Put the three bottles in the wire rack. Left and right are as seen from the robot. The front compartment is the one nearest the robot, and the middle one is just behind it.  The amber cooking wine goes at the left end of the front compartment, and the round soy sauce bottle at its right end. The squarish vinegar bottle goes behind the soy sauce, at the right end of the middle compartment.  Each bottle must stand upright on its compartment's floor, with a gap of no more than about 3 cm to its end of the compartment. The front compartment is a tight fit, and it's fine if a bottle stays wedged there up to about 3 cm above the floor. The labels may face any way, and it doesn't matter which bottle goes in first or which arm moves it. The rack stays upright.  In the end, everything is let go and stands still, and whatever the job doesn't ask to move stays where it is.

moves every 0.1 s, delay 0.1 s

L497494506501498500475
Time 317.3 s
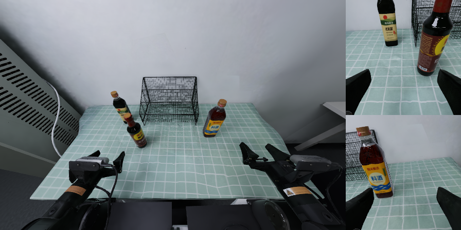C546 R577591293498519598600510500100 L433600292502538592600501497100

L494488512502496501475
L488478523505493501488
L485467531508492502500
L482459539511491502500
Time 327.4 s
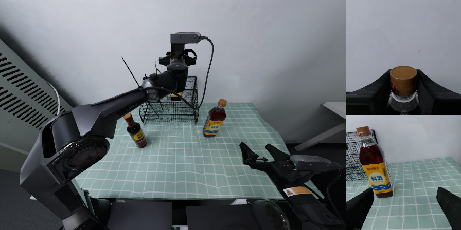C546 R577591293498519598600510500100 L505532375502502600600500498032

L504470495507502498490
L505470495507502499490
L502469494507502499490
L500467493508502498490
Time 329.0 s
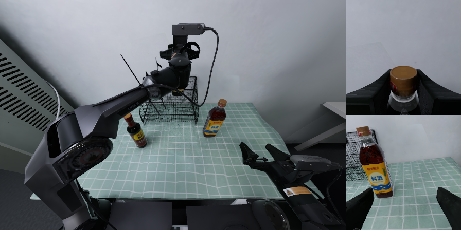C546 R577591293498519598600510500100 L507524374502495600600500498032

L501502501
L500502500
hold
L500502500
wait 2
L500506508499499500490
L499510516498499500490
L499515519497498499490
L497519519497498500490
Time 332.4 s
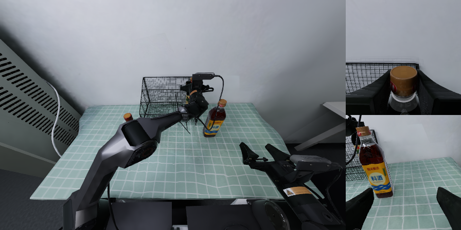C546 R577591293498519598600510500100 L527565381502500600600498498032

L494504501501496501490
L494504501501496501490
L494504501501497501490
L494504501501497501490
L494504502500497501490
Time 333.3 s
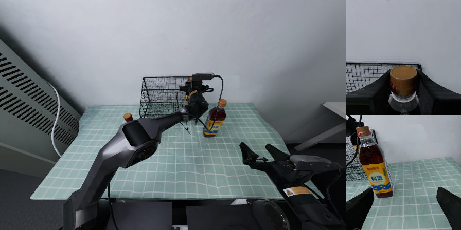C546 R577591293498519598600510500100 L526565381500499600600498500032

L499503501
L499503501
L499503501
L500503501
L500503500
L500502500
L500502500
L500502500
L500502500
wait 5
L500502500500500500538
L500501500500500500538
L500501500500500499530
L502502500500501498510
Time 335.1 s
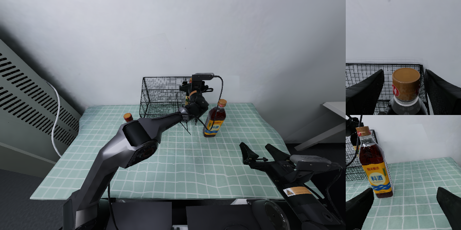C546 R577591293498519598600510500100 L525564381499498600600500501063

L502502500
L502502500
L502502500
R496499505499498499500 L500500491498502499500
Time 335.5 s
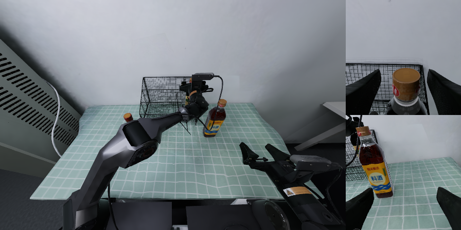C546 R577591293498519598600510500100 L525564381499498600600499501068

R493499509499496499500 L498497481497503499500
R487498516499493497500 L490494471496504499500
R483497521499491497500 L484493463496505498500
R480497525499490496500 L471492464496505498500
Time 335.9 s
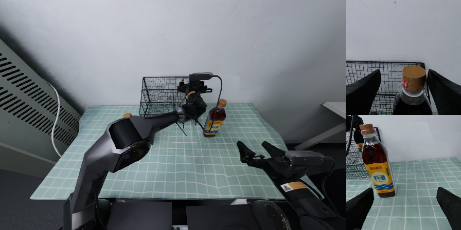C546 R575592296493522597600508505100 L521563375501501600600498499068

R479497527499490496500 L460492467496505497500
R477495529500490496500 L446492472496504497500
R475494531501490496500 L436493476495503497500
R474495532502489495500 L429494479495502498500
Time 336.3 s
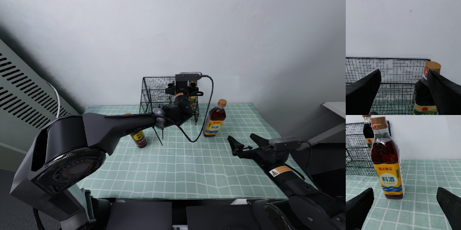C546 R569592303484526595599506515100 L510559364505505600600495495068

R473497532503489495500 L428494480495502498500
R475498527503491496500 L429496479496501498500
R479498523502493498500 L429497479496501498500
R488499515502496499500 L429500478495501498500
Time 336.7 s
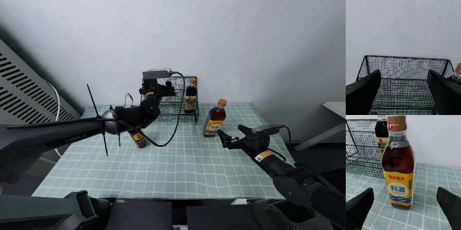C546 R560592314474526593596500527100 L481554356506509599599491495068

R495499508 L430502478495500498500
R497499504 L431505475495499499500
R498500503 L432508473494497500500
R498500502 L432513470493495500500
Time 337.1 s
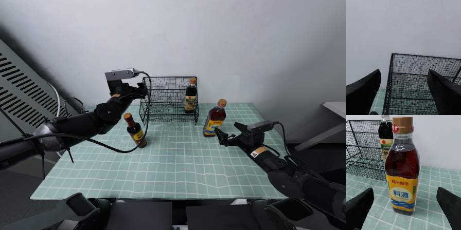C546 R558592316472525593596499529100 L456552348504513599599488497068

R498499502 L433517468493493500500
R499499502 L436526465492490501500
L439532463491488502500
L449545464490488503500
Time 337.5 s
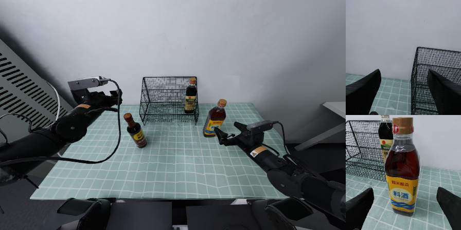C546 R558592317472525593596499529100 L432556337494519598599489508068

L457555466490489503500
L472564472491494503500
L484566478493498503500
L495553485496501502500
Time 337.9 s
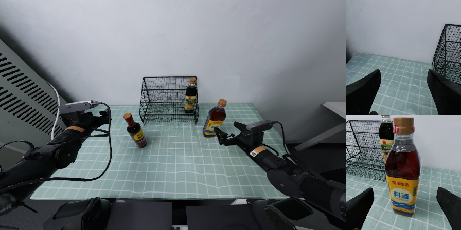C546 R558592317471525593595499530100 L418575325481529594598496521068

L499542491497501502500
L499525496
L498512499
L498505501
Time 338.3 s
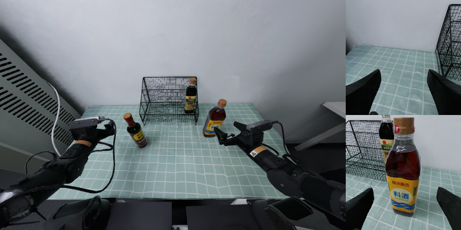C546 R558592317471525593595499530100 L418586322482531593598499519068

L498504501
L498504500
L498504500
L499504500
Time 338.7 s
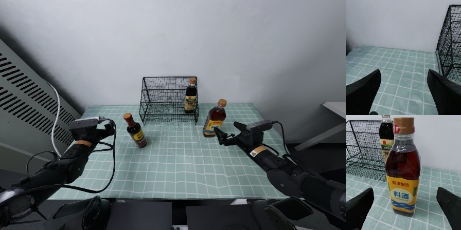C546 R558592317471525593595499530100 L418586322482531594598499519068

L499503500
hold
hold
hold
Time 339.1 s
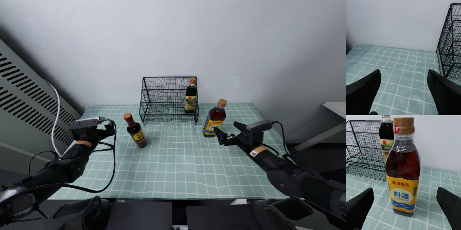C546 R558592317471525593595499530100 L417587322482531593598498520068

hold
R495504513
R490507527
R491505525
R492504526
R493505526
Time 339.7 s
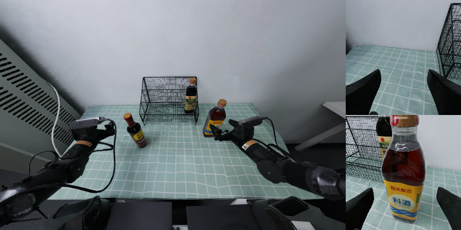C546 R555595324471527592595500530100 L417587322482531593598498520068

R493505526
R495503517
R496502514
R496503512
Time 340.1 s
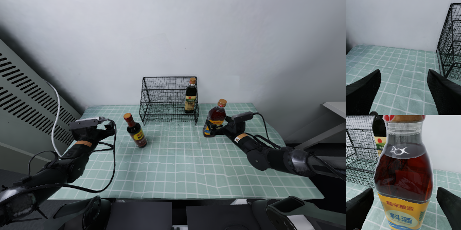C546 R553597332471526592595500530100 L417587322482531593598498520068

R496502513
R497502511
R497502509
R498502508
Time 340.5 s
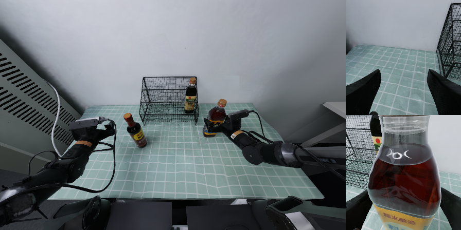C546 R552598336471526592595500530100 L417587322482531593598498520068

R498501508
R498501508
R498501506
R499500503
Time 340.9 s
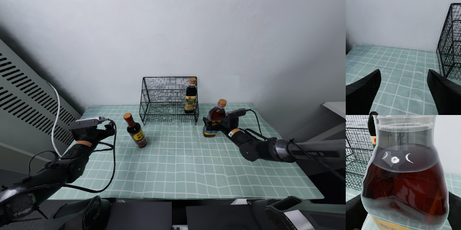C546 R551599339471526592595500530100 L417587322482531593598498520068

hold
hold
hold
R500500500500500499460
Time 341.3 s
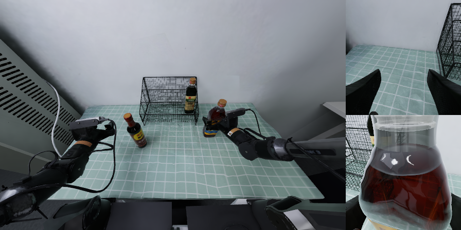C546 R551599339471526592595500530100 L417587322482531593598498520068

R500500500500500499460
R500500500500500499460
R500500500500500499460
R500500500500500499460
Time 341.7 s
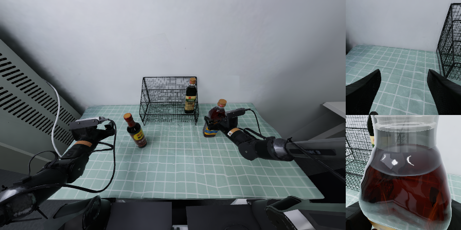C546 R551599339472526592596499530077 L417587322482531593598498520068

R500500500500500499460
R500487499500498500490
R500473499500495500490
R494454496500492500490
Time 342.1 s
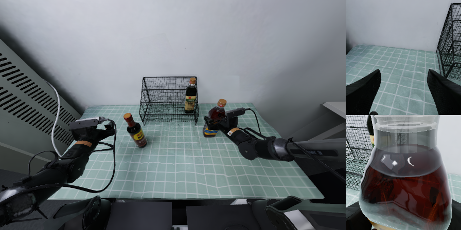C546 R551599339471529591595499530077 L417587322482531593598498520068

R489435494503490501490
R479418493508489503490
R482423500513492506490
R476419499514492507490
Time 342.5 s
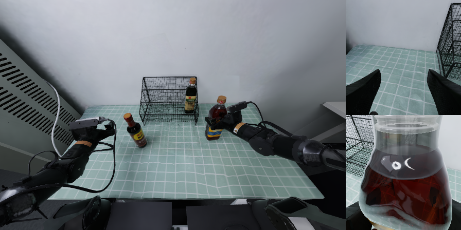C546 R549592334464541584592498540077 L417587322482531593598498520068

R466417496512492507490
R471429497511493507490
R467424497511493508490
R459422501510493508490
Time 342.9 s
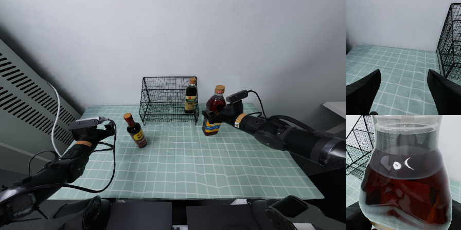C546 R541579333459540582589497545077 L417587322482531593598498520068

R467433501510495508490
R461429503510494509490
R459437507509496508490
R458441512508498507490
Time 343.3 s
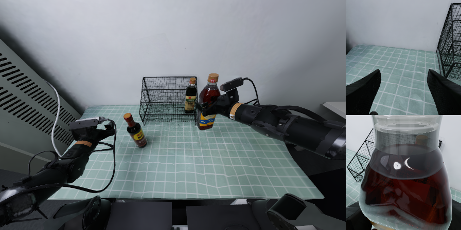C546 R531568334456539581587497549077 L417587322482531593598498520068

R457442512508498509490
R457446513509500508490
R456449514510501508490
R457452514509501508490
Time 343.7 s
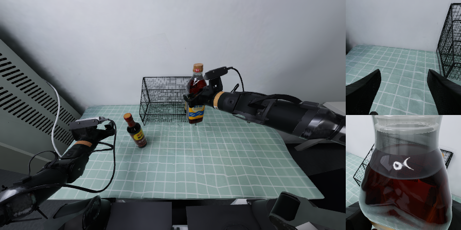C546 R518562340456539581587497549077 L417587322482531593598498520068

R459456515508503507490
R461459515508505507490
R463460515508506507490
R464461515508507507490
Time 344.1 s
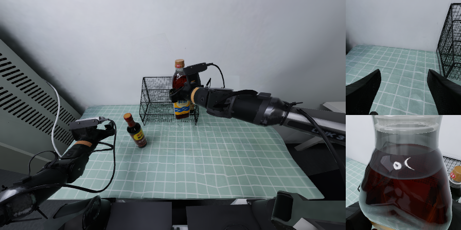C546 R502560345458537583589496546077 L417587322482531593598498520068

R464461515508507506490
R466461514508508506490
R467462514508509506490
R468463513508509507490
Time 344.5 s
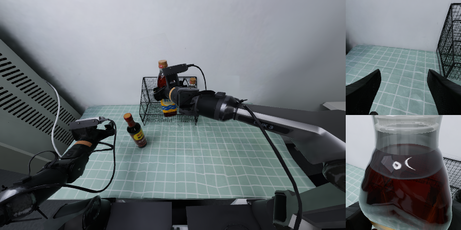C546 R487562350465537586592495540077 L417587322482531593598498520068

R474463511508508507490
R479462509508507506490
R484460508508506506490
R488457506508505506490
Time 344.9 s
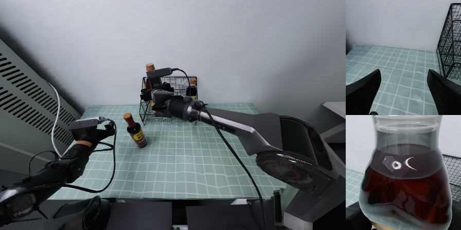C546 R475567354472537589594494533077 L417587322482531593598498520068

R492455505509505507490
R495453504509504507490
R497452503509503507490
R499451502509502507490
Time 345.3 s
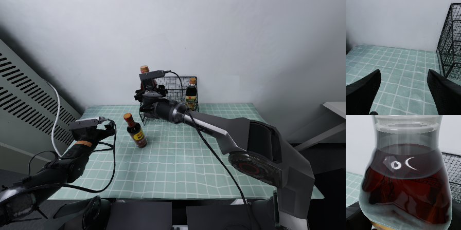C546 R469569356476537590596494528077 L417587322482531593598498520068

R500451502509502507490
R499451501509502507490
R499451501509502507490
R501450501509502507490
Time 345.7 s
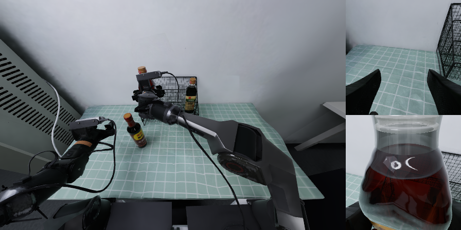C546 R467570357478537590596493526077 L417587322482531593598498520068

R503449500509501507490
R506449499508501507490
R507449499508501507490
R507449499509500507490
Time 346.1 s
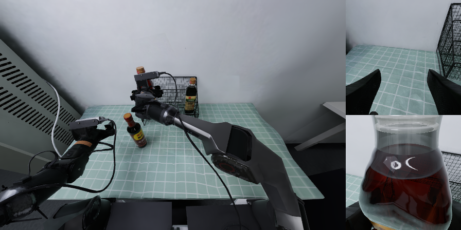C546 R465570358479537591597493525077 L417587322482531593598498520068

R507449498509500507490
R506453498508500506490
R505462499507500505490
R503476499504500503490
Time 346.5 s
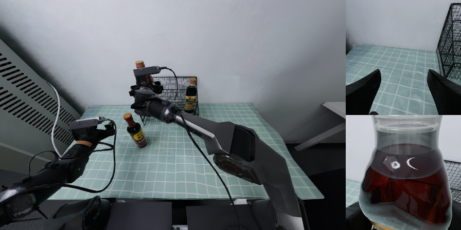C546 R466562358478531592597495525077 L417587322482531593598498520068

R501492500
R499504500
R498509500
R499508501
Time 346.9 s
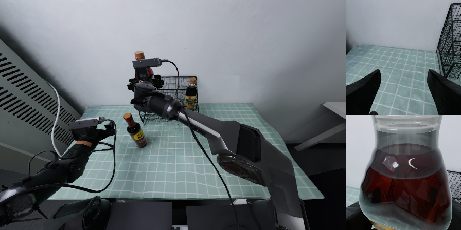C546 R467556358477527593597497524077 L417587322482531593598498520068

R499507500
R499507500
R499506500
R499504500
hold
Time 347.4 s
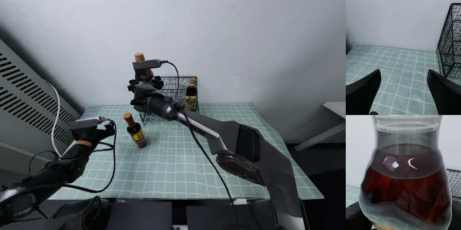C546 R466557358477528593597497524077 L417587322482531593598498520068

hold
hold
R500498500
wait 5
R501503507501500501490
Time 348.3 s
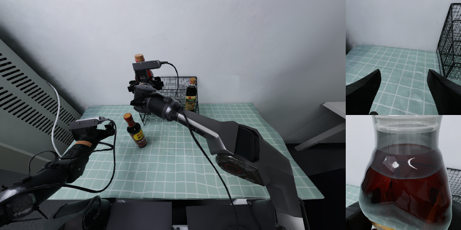C546 R466558358478529593597496525077 L417587322482531593598498520068

R502508513501499502490
R501513515
R502517516
R503520515500500501490
R503520513500499502490
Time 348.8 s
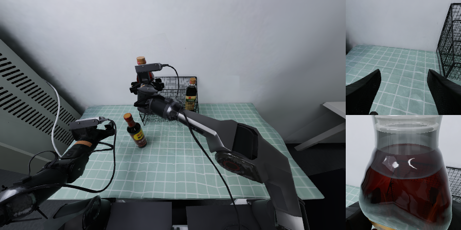C546 R466562361476528593597498526077 L417587322482531593598498520068

R498523509
R493525505
R490526503
R489529502
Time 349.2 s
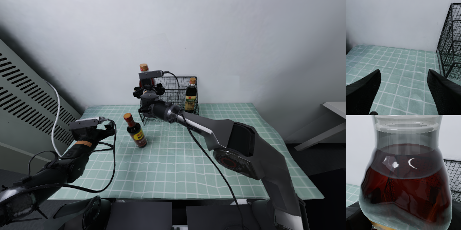C546 R466569363475528593597499526077 L417587322482531593598498520068

R488531502
R489530501
R491527501
R495516501
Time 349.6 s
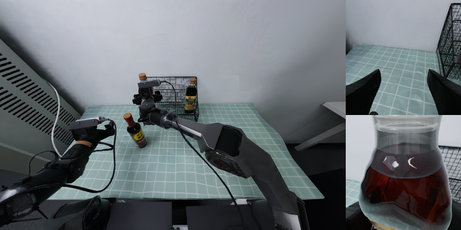C546 R462580363474528592596499527077 L417587322482531593598498520068

R498511501
R500507501
R501506501501502501490
R501506501
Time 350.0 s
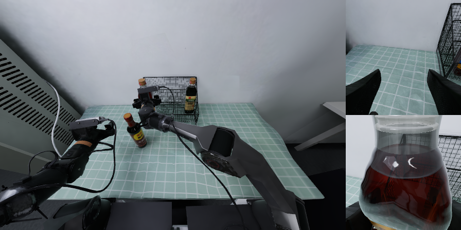C546 R460585363474529592596499528077 L417587322482531593598498520068

R501508501
R502508501
R502508501
R502510502500503501490
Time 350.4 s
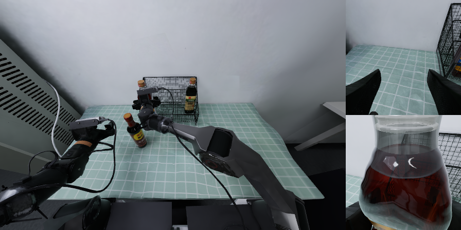C546 R459587363473528592596498528077 L417587322482531593598498520068

R503509502
R503509502
R503509502
R504508502
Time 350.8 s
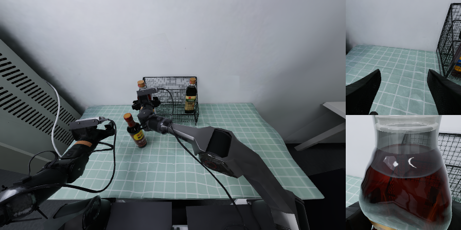C546 R458587363473527593596498528077 L417587322482531593598498520068

R504508502
R504508502
R504507502
R503507501
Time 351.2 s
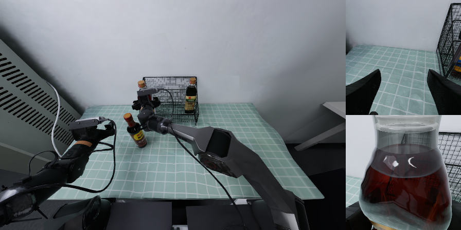C546 R458587363474527593596499527077 L417587322482531593598498520068

R503506501
R503505501
R502504501
R502503500
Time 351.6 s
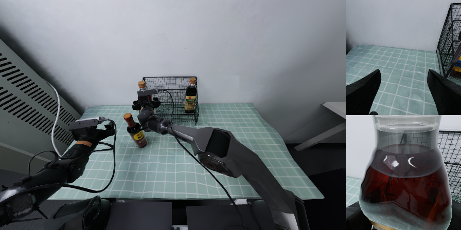C546 R458588363474527593596500527077 L417587322482531593598498520068

R502503500
R502503501
R501502500
R501502500
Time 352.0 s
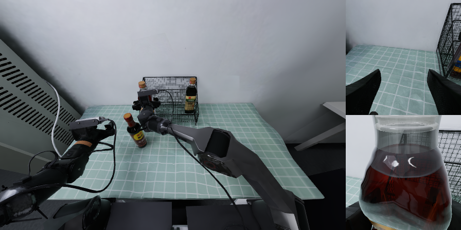C546 R459588363474527593596500527077 L417587322482531593598498520068

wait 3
R501501500500500499524 L500501489499499500500
R501501500500500499524 L500502478498498500500
R499500498497494499519 L500506464496496500500
R496509496493487498500 L500507455495495500500
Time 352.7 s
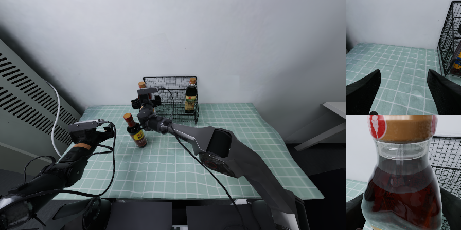C546 R459584363475525594597500526098 L417588318480532593598499521068

R496517490489477496500 L499509453495494499500
R497521487486471495500 L499511453495494499500
R507520478485467496500 L500510457496495499500
R515517470486466497500 L500512459496495499500
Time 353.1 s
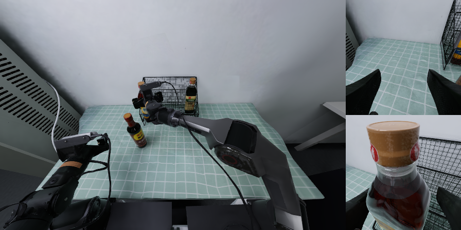C546 R460582361455533583588499548099 L417588303475534591596501526068

R524516459489467499500 L500511467496495499500
R529514452492468501500 L501510474496496499500
R527515441496468505500 L502507485497498499500
R521514430498467509500 L503503493
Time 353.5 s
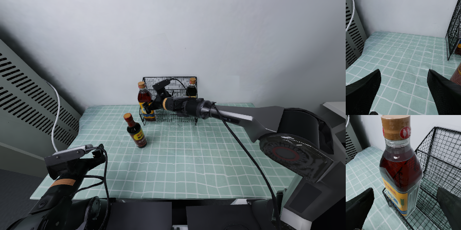C546 R471581349430540560565501576099 L416592293470537588595502531068

R507516430502468513500 L502500498
R496518433504469515500 L502498499
R485522445506471517500 L502498499
R480524456506474519500 L502498499
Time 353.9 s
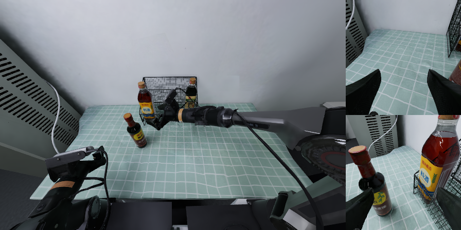C546 R474584328410529532534502594099 L417592292470538587595502531068

R482525469504479517500 L501498500
R488525478501484514500 L501498500
R495519488498492509500 L500498500
R499513495496497505500 L500498500
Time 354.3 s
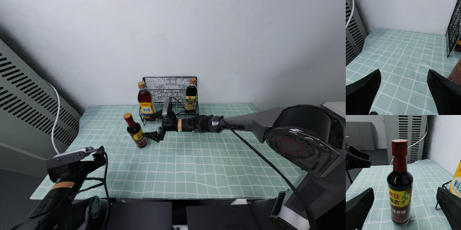C546 R468589318401513510510496599099 L417593292470538587595501531068

R501510499495499503500 L500498500
R502510500494500502500 L500498500
R502510500494500502500
R501510500494500502500
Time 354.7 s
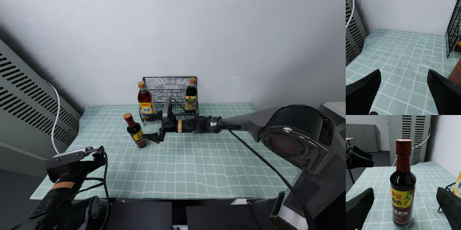C546 R467589317401511508508495600099 L417592292470538588595501531068

R501509500495501502500
R501506500496501501500
R501503501
hold
